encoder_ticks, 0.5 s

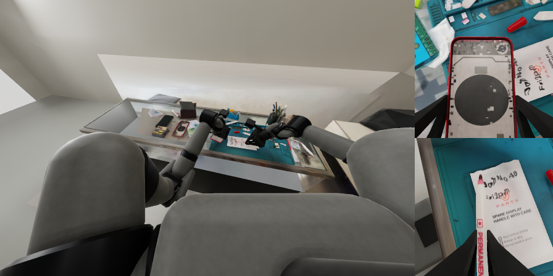R joints -15 64 -23 -126 26 45 -39, 492 -163 70, 27 51 -82, 87 -49 -1, 10. L joints -9 2 -26 -114 6 82 -3, 561 -19 78, 51 -31 -80, -53 -85 -1, 70. Torso joints 608. Base. Camera 63 59 544, 70 0 -71, 0 -100 0
1875,2773,1785,610,2344,2565,1605,10,1940,2069,1748,751,2117,2985,2017,70,608,0,0,2048

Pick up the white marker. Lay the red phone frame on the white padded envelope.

1734,2626,1728,832,2173,2457,1371,0,1896,2206,1711,661,2177,2992,1915,56,608,0,0,2048
